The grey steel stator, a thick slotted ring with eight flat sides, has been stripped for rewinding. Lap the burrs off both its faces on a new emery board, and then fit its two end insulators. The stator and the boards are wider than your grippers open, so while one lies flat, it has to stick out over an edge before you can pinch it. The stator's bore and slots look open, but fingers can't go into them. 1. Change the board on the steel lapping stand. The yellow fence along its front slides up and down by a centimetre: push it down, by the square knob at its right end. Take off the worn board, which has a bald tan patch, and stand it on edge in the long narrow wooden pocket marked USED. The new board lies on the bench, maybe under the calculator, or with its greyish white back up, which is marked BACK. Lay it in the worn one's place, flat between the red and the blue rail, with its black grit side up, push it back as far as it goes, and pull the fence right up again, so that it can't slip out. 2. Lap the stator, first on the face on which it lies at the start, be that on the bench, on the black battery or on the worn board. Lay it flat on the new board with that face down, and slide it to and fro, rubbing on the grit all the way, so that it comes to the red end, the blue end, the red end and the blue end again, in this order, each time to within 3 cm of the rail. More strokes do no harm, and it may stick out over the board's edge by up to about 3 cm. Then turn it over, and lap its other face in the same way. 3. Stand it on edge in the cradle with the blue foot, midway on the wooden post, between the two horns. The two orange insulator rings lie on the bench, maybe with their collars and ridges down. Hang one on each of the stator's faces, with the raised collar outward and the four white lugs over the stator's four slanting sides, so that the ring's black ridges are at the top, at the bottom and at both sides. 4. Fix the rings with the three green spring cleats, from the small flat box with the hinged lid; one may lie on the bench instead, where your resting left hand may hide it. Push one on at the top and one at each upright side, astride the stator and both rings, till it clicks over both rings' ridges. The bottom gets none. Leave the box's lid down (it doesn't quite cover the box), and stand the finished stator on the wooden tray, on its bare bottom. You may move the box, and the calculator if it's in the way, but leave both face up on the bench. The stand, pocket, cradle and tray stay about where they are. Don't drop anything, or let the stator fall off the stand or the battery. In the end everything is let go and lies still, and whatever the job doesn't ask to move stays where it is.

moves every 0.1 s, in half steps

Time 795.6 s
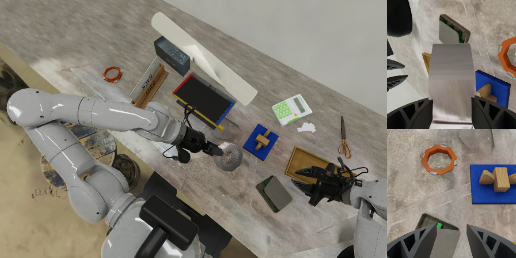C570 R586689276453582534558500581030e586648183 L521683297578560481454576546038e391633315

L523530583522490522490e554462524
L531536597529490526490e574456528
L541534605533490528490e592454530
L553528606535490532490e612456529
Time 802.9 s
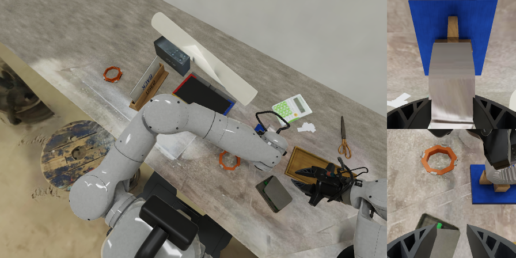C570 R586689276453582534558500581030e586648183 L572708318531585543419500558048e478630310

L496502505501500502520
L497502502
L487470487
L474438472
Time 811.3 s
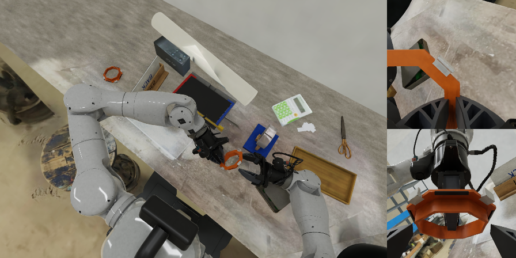C570 R540703290406485529517554582079e586677203 L526707291555564446418554481013e411654328

R494500502500500500516
R489498502500500500506
R485496503
R486496504
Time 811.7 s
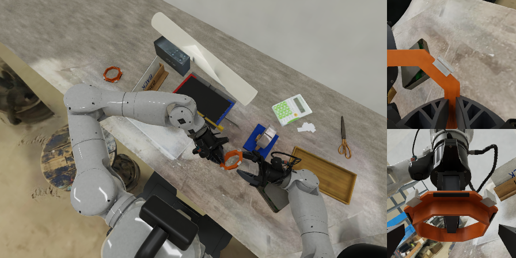C570 R539702291406486530517554582089e586677203 L526707291555564446418554481013e411654328

R488498503
R489498502
R489498502
R489498502
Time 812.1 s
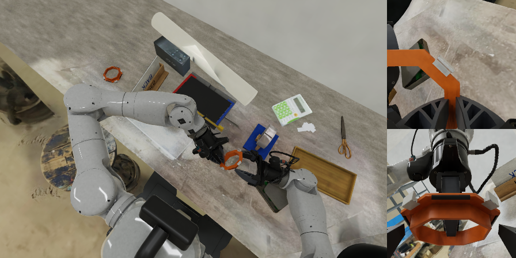C570 R537702292406486530518554582089e586677203 L526707291555564446418554481013e411654328

R489496502
R491496501
R491498501
R492498503
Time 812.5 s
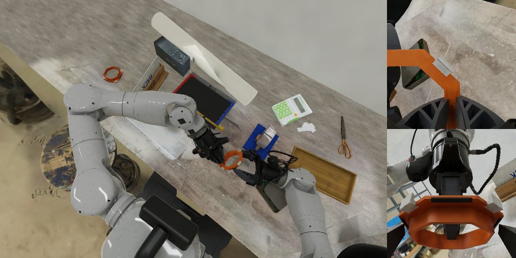C570 R535702292406486530517554582089e586677203 L526707291555564446418554481013e411654328

R494498502
R494498502
R493498500
R491498501
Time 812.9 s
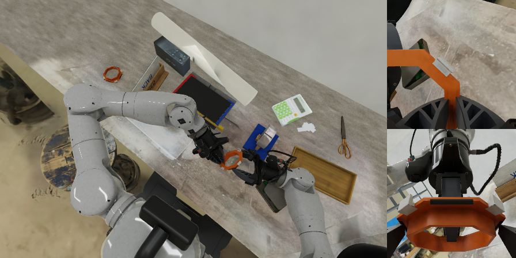C570 R534702292406486530517554582089e586677204 L526707291555564446418554481013e411654328

R491498501
R492498503
R492498503
R493498500
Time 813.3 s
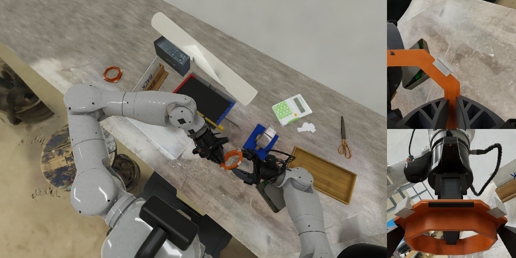C570 R533701293406486530517554582089e586677204 L526707291555564446418554481013e411654328

R494498499
hold
hold
hold
hold
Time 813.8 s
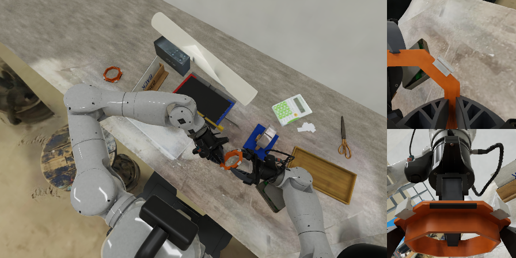C570 R533701293406485529517554582089e586677204 L526707291555564446418554481013e411654328

R500500500500502500460
R500500500500502500460
R502500499500500500460
R500500500500500500460
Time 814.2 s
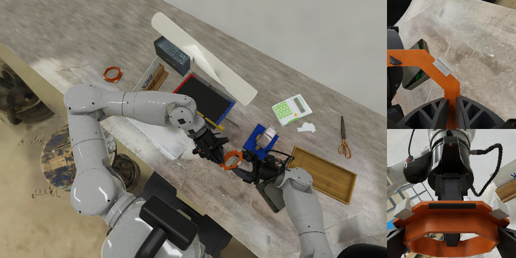C570 R533701293406485530518554582074e586677203 L526707290555564446418554481013e411654328

R500500500500500500460
R500500500500500500460
L499500503500500500519
L499500503500500500519
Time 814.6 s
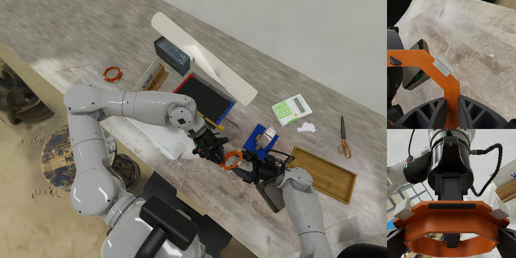C570 R533701293406485530518554582074e586677203 L526707290555564446418554481022e410654328

L498500501501500502515
hold
L496494505
L493490507
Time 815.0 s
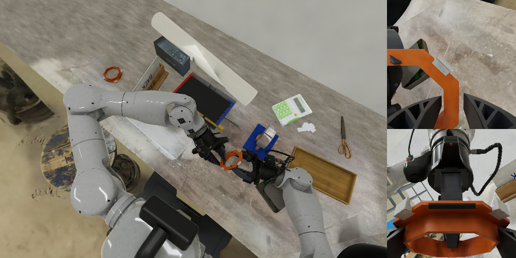C570 R533701293406485530518554582074e586677203 L525707291554564446418554481030e410654328

L489484512
L485482517
L486480519
L486480519
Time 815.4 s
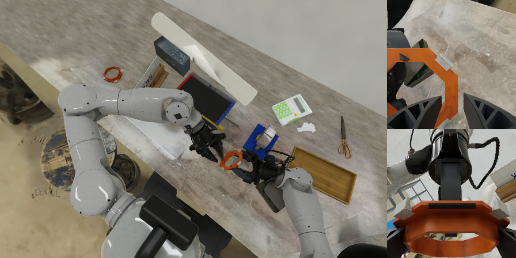C570 R533701293406485530518554582074e586677203 L522703293554564446418554482030e407653327

L484480520
L484480520
L492488513
L497496507
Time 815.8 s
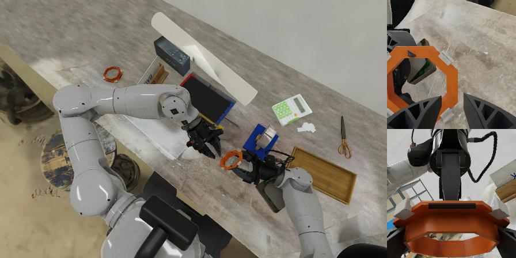C570 R533701293406485530518554582074e586676203 L520700296554564446418554482030e405652326

hold
hold
R516506502503500491490e503492501
R559522502508502466490e509468499
R619532503513506436490e514440493
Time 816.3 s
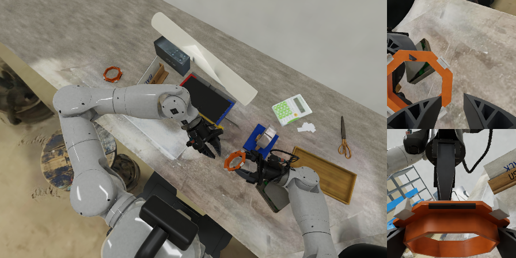C570 R540705292404501530526547584074e587672203 L520700296554564446418554482030e405652326

R672528499515512418490e515422483
R695512491513514417490e512422478
R681496481507514431490e506436477
R625488482505510456490e503460483
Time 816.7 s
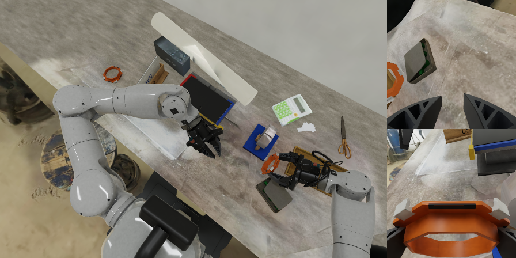C570 R572708290418543537550522584074e589660200 L520700296554565446418554482030e405652326

R554492491501506483490e500484493
R513500498
hold
hold
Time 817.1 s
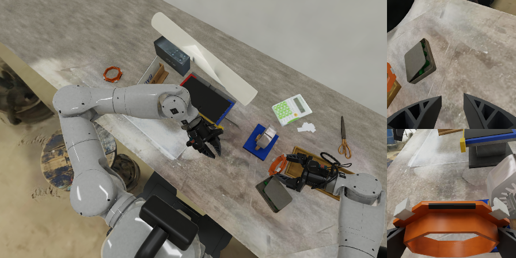C570 R579707289422549540553518583074e589657199 L520700296554565446418554482030e405652326

hold
R503508515499500496490e500498514
R511524553498500482490e499492546
R518536593497502466490e498482580
R526534615497502456490e490472598
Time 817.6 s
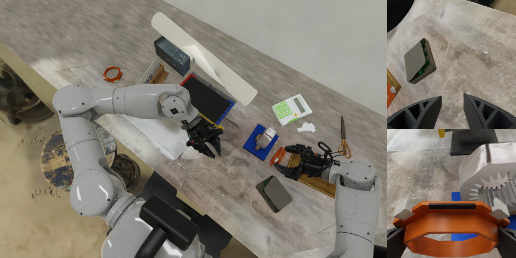C570 R582712299430559540557512581074e589656207 L520700296554565446418554482030e405652326

R526524605497500456490e485470594
R520512573499500469490e485478565
R507502532501500487490e493490529
R503502505
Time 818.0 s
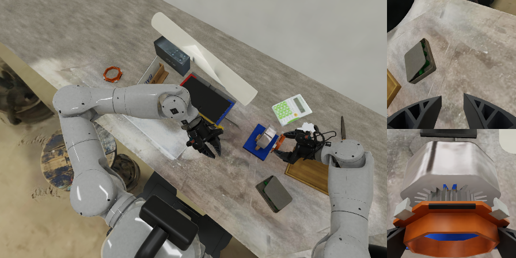C570 R586715314444573540558500581074e587651220 L520700296554565446418554482030e405652326

hold
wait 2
R495500503
R492500506
R493500504
